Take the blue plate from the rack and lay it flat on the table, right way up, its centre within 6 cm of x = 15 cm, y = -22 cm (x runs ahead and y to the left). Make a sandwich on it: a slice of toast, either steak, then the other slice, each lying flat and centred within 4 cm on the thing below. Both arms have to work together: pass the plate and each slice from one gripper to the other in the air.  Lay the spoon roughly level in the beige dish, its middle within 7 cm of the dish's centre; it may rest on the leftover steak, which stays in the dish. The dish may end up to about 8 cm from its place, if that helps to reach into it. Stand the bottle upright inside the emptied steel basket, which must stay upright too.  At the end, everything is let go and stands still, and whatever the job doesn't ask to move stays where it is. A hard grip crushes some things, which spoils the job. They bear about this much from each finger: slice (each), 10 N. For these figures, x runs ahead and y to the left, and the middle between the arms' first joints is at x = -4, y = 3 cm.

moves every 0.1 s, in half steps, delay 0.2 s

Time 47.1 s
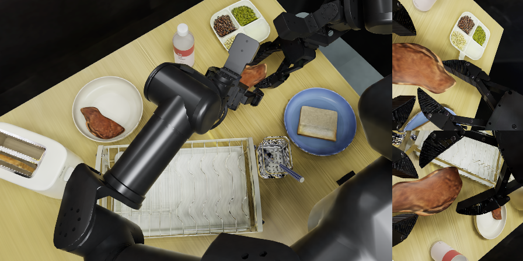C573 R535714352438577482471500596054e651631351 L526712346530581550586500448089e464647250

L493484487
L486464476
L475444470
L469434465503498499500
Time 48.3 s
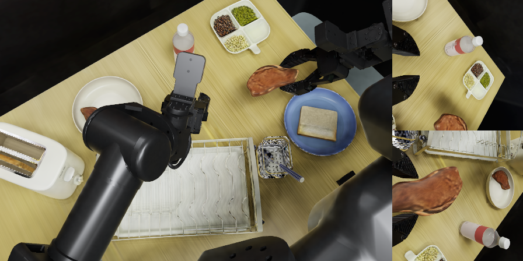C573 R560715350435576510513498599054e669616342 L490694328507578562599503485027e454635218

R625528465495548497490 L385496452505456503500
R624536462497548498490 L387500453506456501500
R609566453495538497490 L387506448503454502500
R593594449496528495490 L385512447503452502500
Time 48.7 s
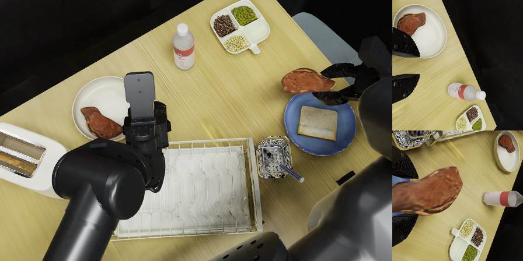C573 R583718346442575532547499588054e674609336 L465692320485575565598504518026e453623203

R556614449497516498490 L388518447504452500500
R533622450497506498490 L389522445503452502500
R518602464 L394528443503452502500
R513584473e492570466 L398530445504452500500
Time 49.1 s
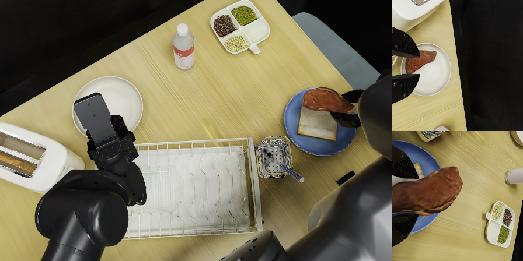C573 R596740337447576538558500581054e674620333 L441694309461571558585504552026e453614196

R506558485e496548470 L399534443504452500500
R504542493 L398532445503452502500
R500532500 L403534448504452500500
R498530499 L404530451506454501500e514554499
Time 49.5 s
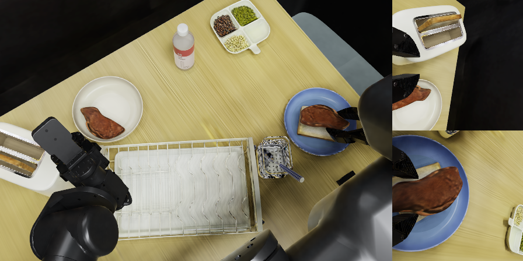C573 R598753333448577537559500581054e672633328 L419699298442569543562503579026e454616195

R499518502 L426524461503464502500e514548499
R499506502 L444516469503474502500
R497500501500500500525 L472506489503488499500
R497500501499500502525 L490502497
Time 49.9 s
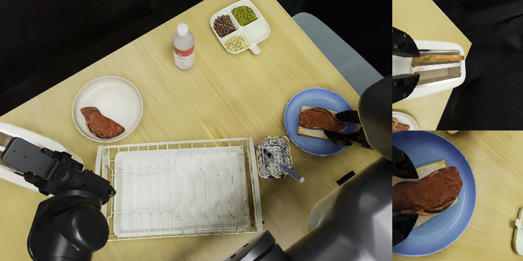C573 R598757333448577537558500581054e671636326 L404704290431567529539501592026e456623196

R497498501501500503522 L499496502
R501500503502500501510 L499498502
hold
hold
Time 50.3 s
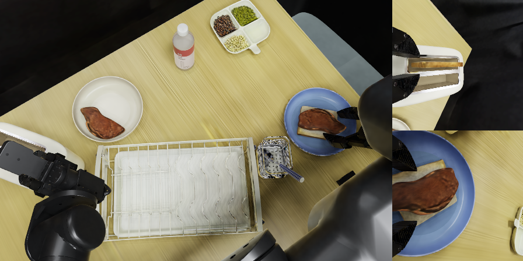C573 R597756333448576537558500581078e671636326 L403705290432567528538500593026e456624196

hold
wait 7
R509484491500500500526 L486512504
R520470484500500500526 L475524509502498501500
R533448486499500497521 L465532510501498503495
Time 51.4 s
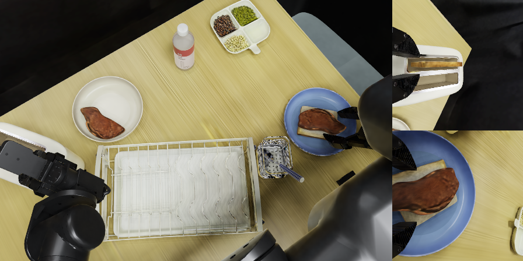C573 R597755333447576538558500581083e672634327 L401705290432567528538500593026e456626197

R535432490499500497509 L464538512500498500495
R526414510 L465534510498498499495
R520406525 L469528510
R514422528 L471528511
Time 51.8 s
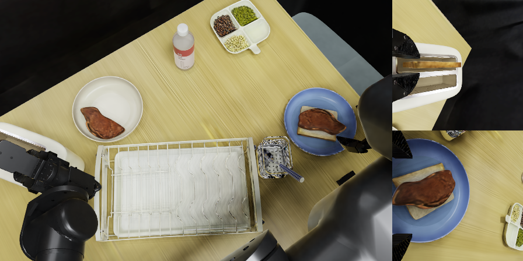C573 R603742332448576537558500581106e675623330 L394712293431567527537500593021e458633200

R508444523 L472528509
R503472511 L475526509
R502490505 L475524509
L485516506500500500495
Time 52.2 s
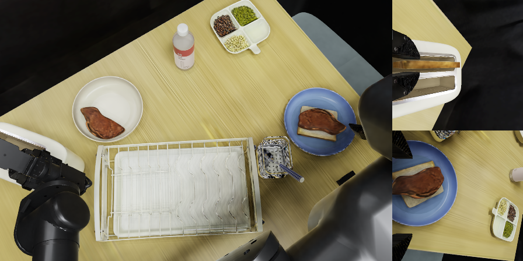C573 R605730336448577537558500581105e676611333 L388717295431567527537500593020e458637205

L496506500500500500495
L503504499500500500495
L504504497500500500495
L504504497499500502495
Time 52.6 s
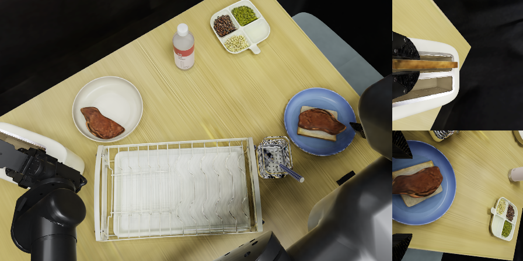C573 R605730336448577537558500581105e676610334 L386719296431567527537500593015e459639207

L503502499499500502495
hold
hold
hold
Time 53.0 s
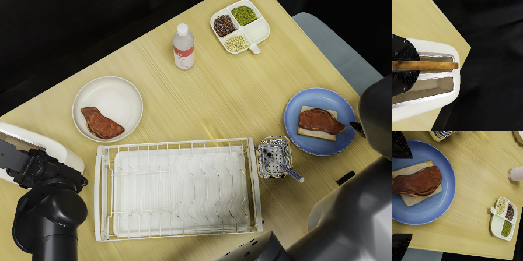C573 R605730336448577538558500581105e676610334 L386719296431567527537500593010e459639207

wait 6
R487494502495502502500 L500482500
R476488505491504504500 L500462500
R453476510487504507500 L494428499
R440470513483506509500 L494408499
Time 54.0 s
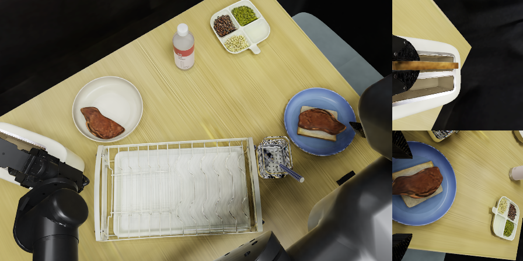C573 R603729336448578536560504580105e676609334 L387716296431567527536500593009e458637205

R421458518482506513500 L511394509503504499500
R417456518477508512500 L533390514506508497500
R410452521476508514500 L574436528510518494500
R410452521478506515500 L606482536514524492500
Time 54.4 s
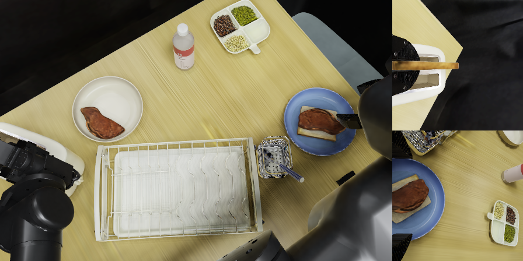C573 R591723338445580526564520574105e675606336 L391697297433568530538497592009e455627200

R409454523478508515500 L629516535515526485500
R410456521478508515500 L626514533516524488500e509492480
R404454520478506515500 L626514533516524488500e510504483
R406456521478508515500 L625512535516524488500
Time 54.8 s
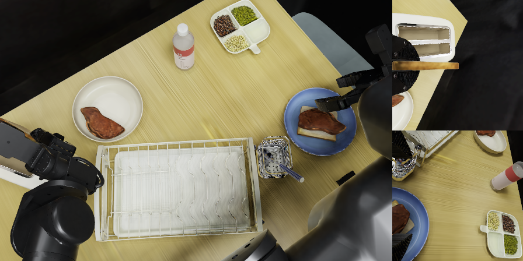C573 R574715341440578515567539563105e674606338 L414695305444567549553484583009e455619195

R405456523478508515500 L622510536516524488500
R409462523476508514500 L626514536517526486500
R407460526478510515500 L626514536516526488500
R408462524478510515500 L625512535514524487500
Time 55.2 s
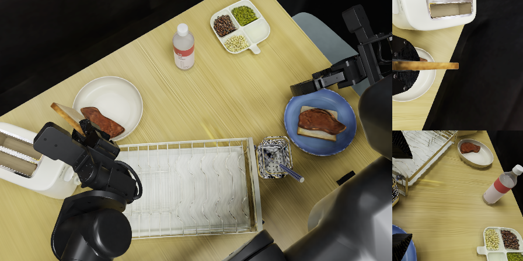C573 R556708344434575504566556549105e671614340 L440697313460564566565469569009e457623193

R417466522479508513500 L625512535515524485500
R426470523480508512500 L624510537516524488500
R445478517486506508500 L625512535516524488500e540566497
R460484514492504507500e482536499 L626510536517526486500e543568501
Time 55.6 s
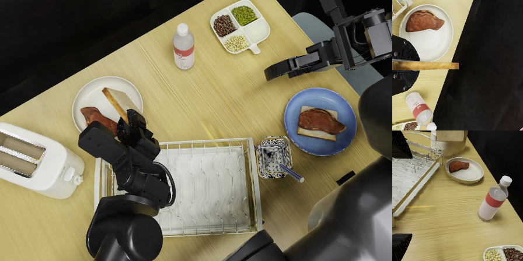C573 R540702347428569496564569534105e666623342 L465699321478558578573457553009e462633193

R480490507e490524497 L622510536517524486500
R493496505 L618514534516524488500
L620514535516524488500
L619512537516524488500
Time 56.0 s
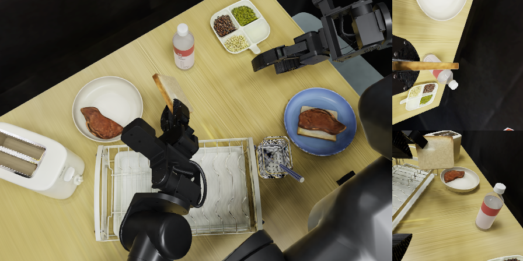C573 R535700349426567495562572530105e663628343 L492701329499548588577444532009e470646194

L617512536513524489500
L613512536513522489500
L587508528512516491500e546544521
L563508519507512495500e540532515
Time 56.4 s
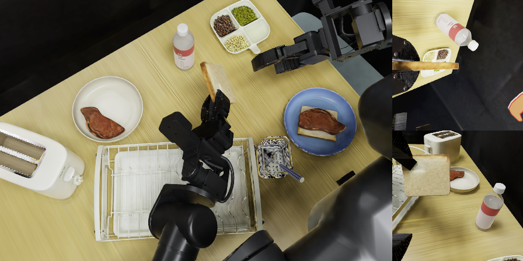C573 R535700349426567495562572530105e663628343 L517703336518537591575435511009e479656199

L527506508504506497500
L505504503
L496504500
hold
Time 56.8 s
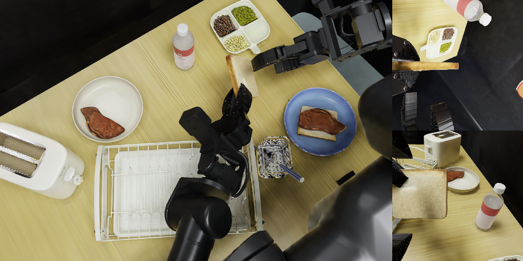C573 R535700349425566495562572530105e663629343 L525704338524533591574433505009e484661201

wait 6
R482512499
R463524500
R457526499
R462526499
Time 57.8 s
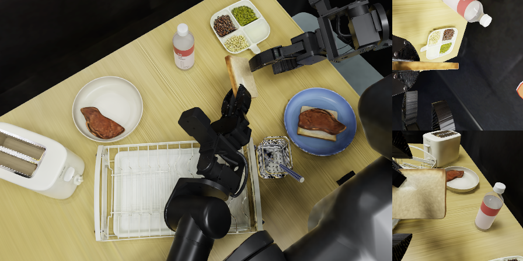C573 R532702349426567495562572530105e660632343 L525704339524533591574433505009e484661201

R469526499
R471526498
R474524497
R474522497
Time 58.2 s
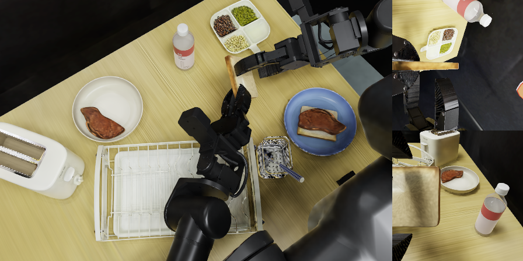C573 R525707349425566495562572530105e654640343 L525704339524533591574433505009e484661201

R488514498500500500495
R497504498500500500495
R500502500501500498495
R500502500501500498495
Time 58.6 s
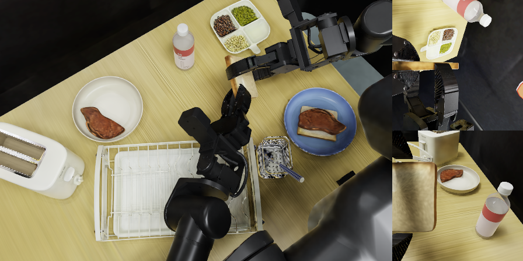C573 R522710348425566495562572530103e651643343 L525704339524533591574433505009e484661201

R498500499500500500495
R500500500500500500495
R500498500500500500495
R500498500500500500495
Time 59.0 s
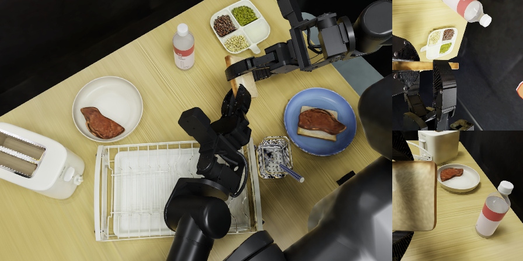C573 R522710348426567495563572530097e651643343 L525704339524533591574433505009e484661201

R500500500500500500495
hold
hold
hold
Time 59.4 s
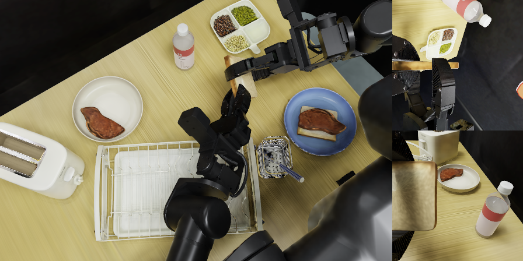C573 R522710348426567495563572530092e650643343 L525704339524533591574433505009e484661201

hold
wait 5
R500500500500500500495 L502500501500500500520
R500500500500500500495 L502500501500500500521
R500500500500500500495 L502500501500500500515
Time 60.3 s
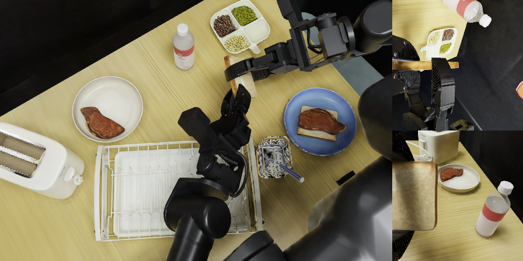C573 R522710348426567495563572530091e650643343 L525704339524533591574433505014e484661201

L500500500500500500506
hold
hold
R500500500500500500508
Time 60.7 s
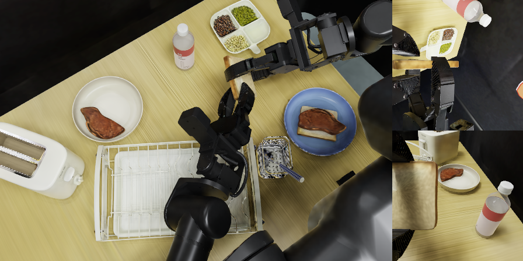C573 R522710348426567495563572530089e650643343 L525704339524533591574433505029e484661201

hold
L494492478
L489484455
L487482433492502498500
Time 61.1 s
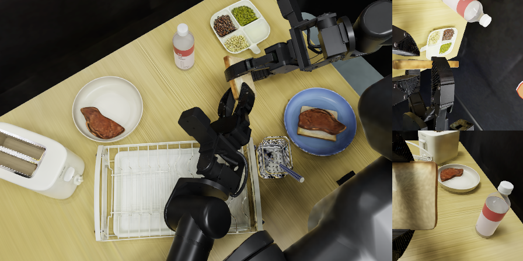C573 R522710348426567495563572530089e650643343 L525703337524533591574433505030e482659199

L491482422487502495500
R515504502503492495500 L505496434474506490510
R529508502508486490500 L521514445460508482510
R552514509512476482500 L523514463458510481507
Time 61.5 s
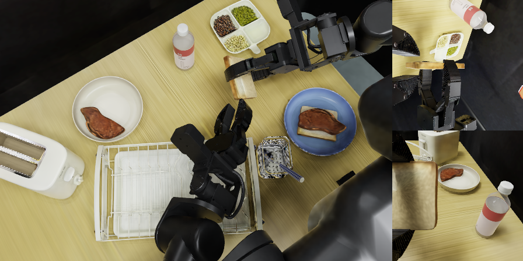C573 R523710347427568493563571532089e651642344 L524702323528543586571430512032e476651193

R570520507516468475500 L526516471458510481500
R575518517519466474500 L525516475459510484500e492516535
R577518513520464472500 L524520477457510483500e498526540
R579520514522464473500 L523520479458508481500
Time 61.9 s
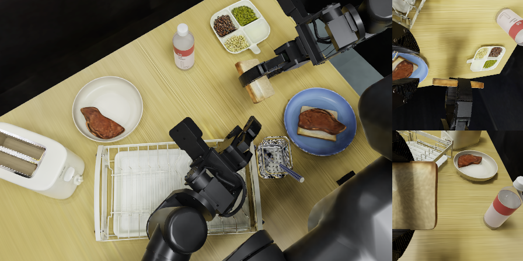C573 R535714348441579486563557552089e651636347 L531707314542564564561428532039e471649197

R577518513521464475500 L522522478458508481500
R580520513520464472500 L526524473455508482500
R577518513520464472500 L525526475455508482500
R575518510519464474500 L528524474456510480500
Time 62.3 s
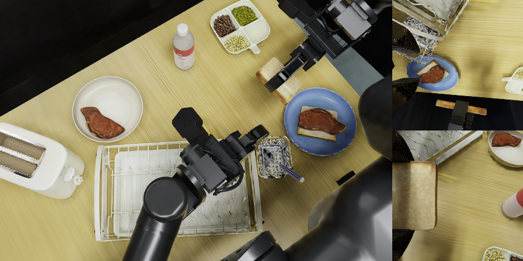C573 R552718349462591485555535576089e650632351 L537712307556574537554434552039e471654207

R574518507519464474500e485504506 L526526473456510480500
R575524501517462473500e486510504 L528526474455510482500
R573528497517462473500 L530528471453508481500
R575554480515468477500 L530526471455508482500
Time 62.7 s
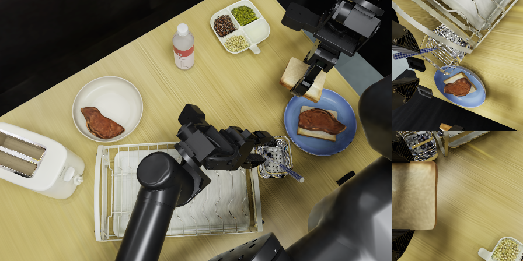C573 R569722351485598491537514592089e649631352 L543716300569572507549447569039e473659219

R573576463513472480500 L526528471455510482500
R563594437505482487500 L521520479465508485500
R541600427498492495500 L515518485475504491500
R531588432 L508510493489502496500
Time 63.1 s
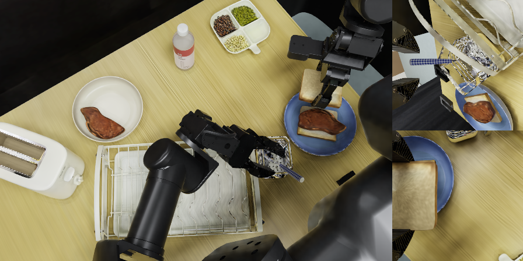C573 R583736347499600501520499598089e648635350 L549721294577561482548463580039e476663230

R525574447 L502504497e486490513
R515554469 Le479486509
R508540482 L494502499
R501534494
